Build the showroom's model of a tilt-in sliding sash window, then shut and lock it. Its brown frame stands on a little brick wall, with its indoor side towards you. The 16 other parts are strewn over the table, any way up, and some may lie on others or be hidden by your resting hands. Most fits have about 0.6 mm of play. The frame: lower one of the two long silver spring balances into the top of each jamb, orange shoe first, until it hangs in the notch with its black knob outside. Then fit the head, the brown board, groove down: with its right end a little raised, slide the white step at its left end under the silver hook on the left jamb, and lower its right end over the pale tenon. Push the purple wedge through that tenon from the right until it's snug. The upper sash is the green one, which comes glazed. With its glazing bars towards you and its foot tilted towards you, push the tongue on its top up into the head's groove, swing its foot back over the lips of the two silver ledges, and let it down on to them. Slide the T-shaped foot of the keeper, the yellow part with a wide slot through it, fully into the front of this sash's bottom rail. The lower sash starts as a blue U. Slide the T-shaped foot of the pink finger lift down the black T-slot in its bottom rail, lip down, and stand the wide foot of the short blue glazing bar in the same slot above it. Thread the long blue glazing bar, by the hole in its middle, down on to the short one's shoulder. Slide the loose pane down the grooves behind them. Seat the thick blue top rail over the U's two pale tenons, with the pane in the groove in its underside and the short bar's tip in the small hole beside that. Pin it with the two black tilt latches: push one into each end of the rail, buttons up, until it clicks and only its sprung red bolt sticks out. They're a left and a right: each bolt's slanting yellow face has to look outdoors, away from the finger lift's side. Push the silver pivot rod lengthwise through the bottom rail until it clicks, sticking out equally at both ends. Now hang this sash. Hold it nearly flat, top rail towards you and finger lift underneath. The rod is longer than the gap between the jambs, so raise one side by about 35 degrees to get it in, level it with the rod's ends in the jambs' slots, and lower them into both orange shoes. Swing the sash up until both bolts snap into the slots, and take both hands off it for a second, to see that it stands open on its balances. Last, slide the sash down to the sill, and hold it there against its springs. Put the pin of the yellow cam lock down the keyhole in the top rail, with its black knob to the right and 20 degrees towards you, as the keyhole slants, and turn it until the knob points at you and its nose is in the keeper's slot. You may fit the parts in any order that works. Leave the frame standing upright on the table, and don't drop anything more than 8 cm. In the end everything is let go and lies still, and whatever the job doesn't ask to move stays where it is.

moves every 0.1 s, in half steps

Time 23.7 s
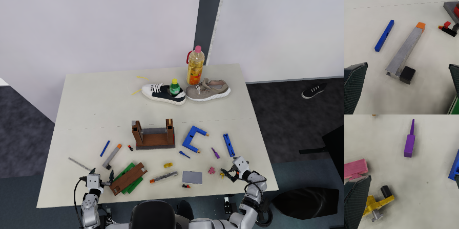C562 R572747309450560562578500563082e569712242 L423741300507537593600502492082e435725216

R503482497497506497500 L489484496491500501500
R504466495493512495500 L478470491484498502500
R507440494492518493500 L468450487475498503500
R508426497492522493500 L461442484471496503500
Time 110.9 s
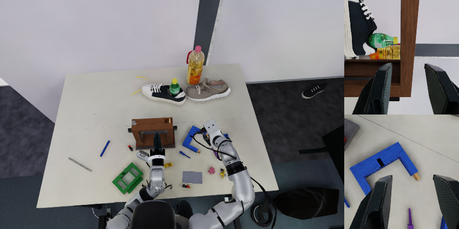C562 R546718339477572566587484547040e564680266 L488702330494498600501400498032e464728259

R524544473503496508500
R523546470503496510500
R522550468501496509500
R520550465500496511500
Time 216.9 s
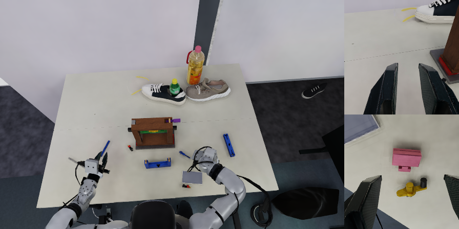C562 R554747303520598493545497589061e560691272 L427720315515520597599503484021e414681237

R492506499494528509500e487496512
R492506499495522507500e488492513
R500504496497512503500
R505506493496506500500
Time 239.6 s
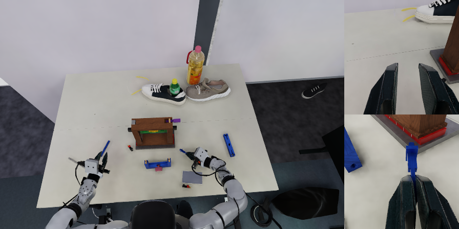C562 R521747322419537547550500587004e564702264 L427720314515520597599503484021e414681237

R496484505509494495497 L526512489499504497539
R494468509519488490497 L553522480499508493539
R494474504516488491497 L551520482500508494525
R490474503518488492497 L555520481500508494506
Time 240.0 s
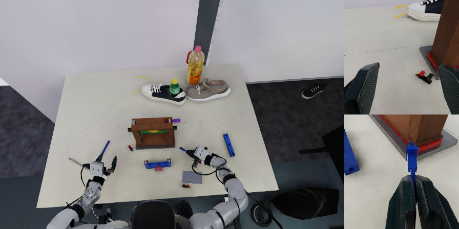C562 R521743323419536546546491588004e565700264 L434723312518520596598500481058e413684238

R490470504519486490497 L561524477499508493500
R489464506524484488497 L576530472499512493500
R488466504524484488497 L577530470499512493500
R488466502524484488497 L579530469499512493500
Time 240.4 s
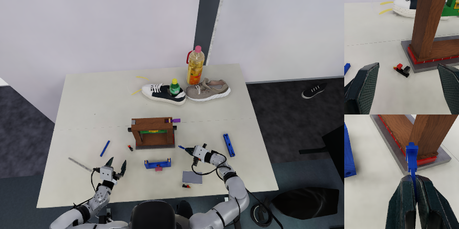C562 R520738324417536544538478590004e565698265 L444727309523520595597496477059e413689238

R488464504524484488497 L579532469497512492500
R491476501516490491497 L555522477498510495500
R489480500516490491497 L555522477498510495500
R489476500520488489497 L562526473498510495500
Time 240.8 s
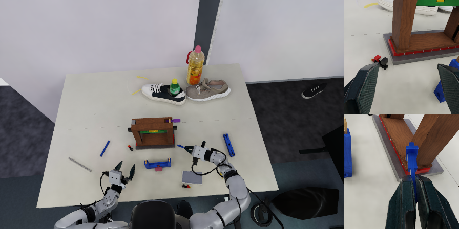C562 R519733325417536542530465589004e565695265 L455732305529519594596491472059e414696239

R486468503524486488497 L580530467497512492500
R491478501516490491497 L553520476499510497500
R489480500516490491497 L555520475500510496500
R489476500520488489497 L563524472499510493500
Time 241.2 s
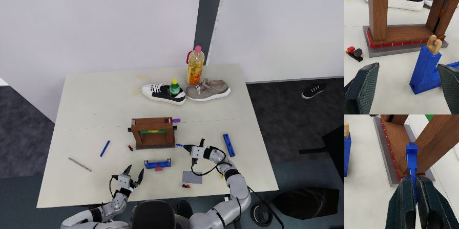C562 R517729325416536541521453586004e565693266 L466736301534519592594487468059e416705240

R487470501525486486497 L575530468497512492500
R483466500528484485497 L575530468498512495500
R481464499533482483497 L576532466499512493500e533562487
R486474498524486488497 L554522474500510496500e526542484
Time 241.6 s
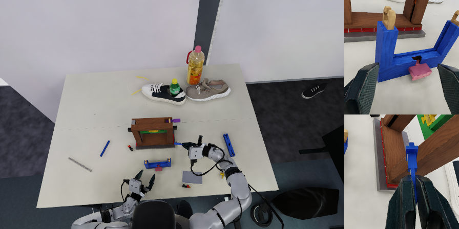C562 R515723325416537539509439578004e565690266 L478742296540519590591481464059e421714240

R484476498525486486497 L525506486
R482470497529484486497 L510494496
R478466496535480482497 L511496494
R476468495538480481497 L511496494
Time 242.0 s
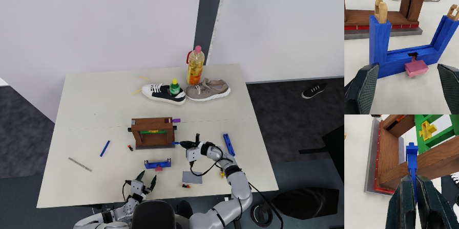C562 R512718325416539538496425567004e565688266 L479743296540518590591483463059e422716239

R476470495538480481497 L512496492
R475472492538480481497 L509496493
R475476492537480483497 L507498494
R475478492537478483497 L503500497
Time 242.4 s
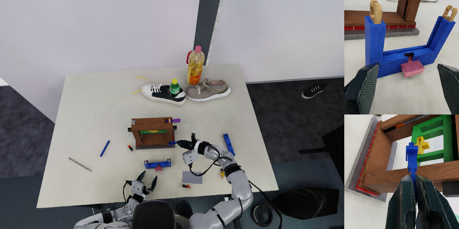C562 R509714324416540537481415550004e565686267 L480742295541518589591482462059e422716239

R475480492537478483497
R474480490537476483497
R472484489537476483497e495506507
R472486489537476483497e494508509
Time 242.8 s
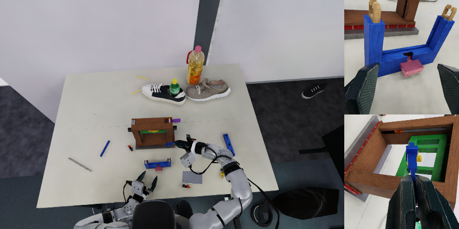C562 R505711322416542534465410524004e564685268 L480742295542518589590482461059e422716238

R471488491537476483497
R471490491537474483497
R472494489535472484497
R475496488535472484497
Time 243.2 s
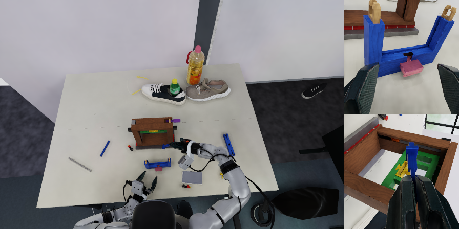C562 R500710320415544528454411498004e563686269 L480742295542518589590482461059e422716238

R477500488533474483497
R478500489533474481497
R477502488533470483497
R477504487533468483497
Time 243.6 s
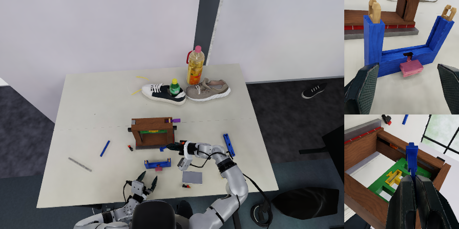C562 R497711317415548523447419474004e561685271 L480742295542518589590482461059e422716238

R477510487531468482497
R482510491532470480497
R481512488530470480497
R483514489530470480497
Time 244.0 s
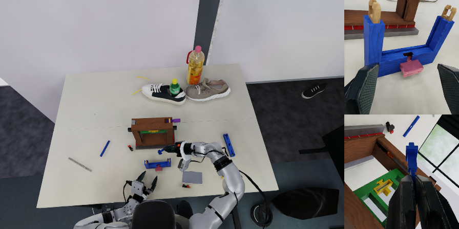C562 R494713316418554517445432451004e558685274 L480742295542518589590482461059e422716238

R483516489527468481497
R484516487527466481497
R487518488527466481497
R487522488528466479497
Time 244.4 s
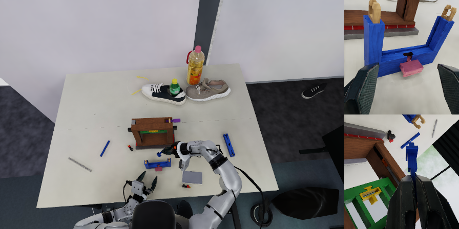C562 R492715313421561510451447431004e555684276 L480742295542518589590482461059e422716238

R487526488526466478497
R489528489524466477497
R490528492526466478497
R490528492526464478497
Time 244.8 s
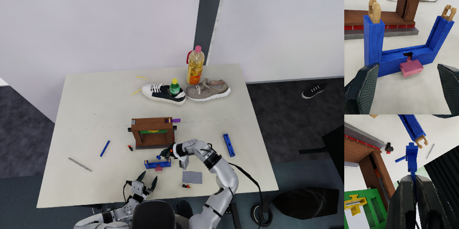C562 R490719311427568504459461417004e553684278 L480742295542518589590482461059e422716238

R490528492526464478497
R490530492524464477497
R490530492523464479497
R490530492523464479497
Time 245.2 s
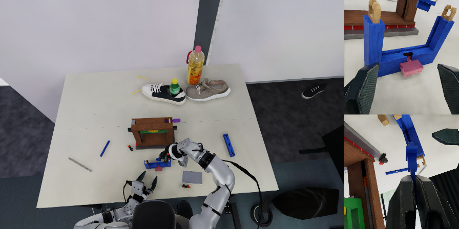C562 R489724310435576499474477406004e550683280 L480742295542518589590482461059e422716238

R491530494525462480497
R491532494525462480497e475478509
R491532494525462482497e473468508
R491534490520462482497
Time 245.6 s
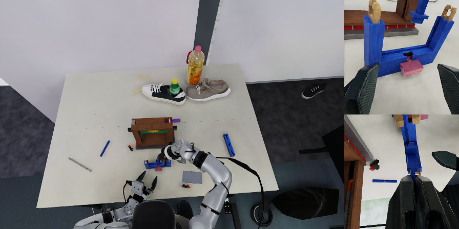C562 R487729308445584497497494400004e545679281 L480742295542518589590482461059e422716238

R494538489514472486497
R498536495511480489497
R500528500507488492497
R497522501506492496497
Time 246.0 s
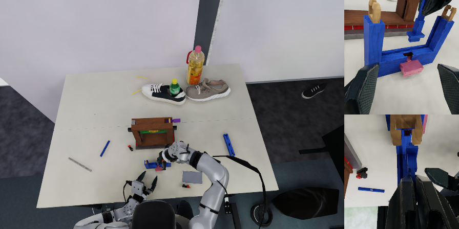C562 R486734306450586494508497400004e543677282 L480742295542518589590482461059e422716238

R500518506505498498497
R498518506e486490503
R500520504e484488502
R501520503
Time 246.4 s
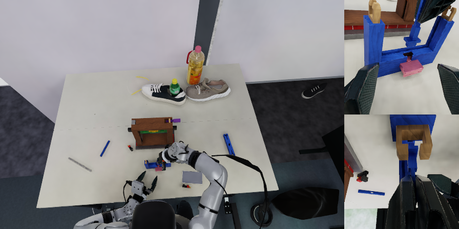C562 R487737307451587495508499400004e541677283 L480742295542518589590482461059e422716238

R501518503
R499510502
R500506500e491494501
R500504500e491492501
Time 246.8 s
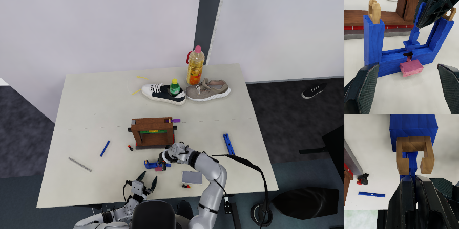C562 R487738307450587495508499400004e541677283 L480742295542518589590482461059e422716238

hold
hold
hold
hold
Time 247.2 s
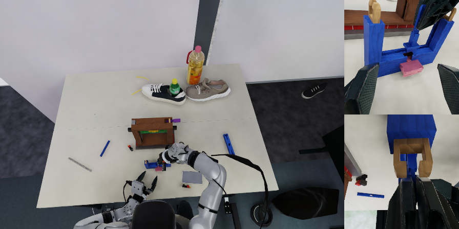C562 R487738306451587495509499400004e540676283 L480742295542518589590482461059e422716238

hold
hold
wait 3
R500502500
R500504500
